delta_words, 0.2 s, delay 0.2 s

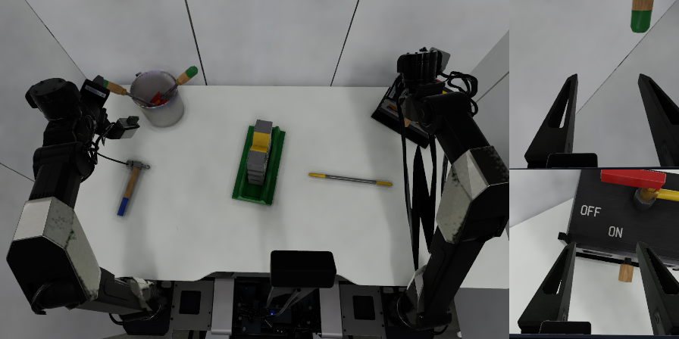R 373 636 472, 36 65 67, 88 0 -48, 52. L -366 563 437, -18 39 90, -63 66 -41, 52. Camera 824, -2 92 39, 100 2 0

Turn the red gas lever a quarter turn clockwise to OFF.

R left 9 up 5 near 10 tipaway 0 open 1 L right 0 tipaway 0 open 1
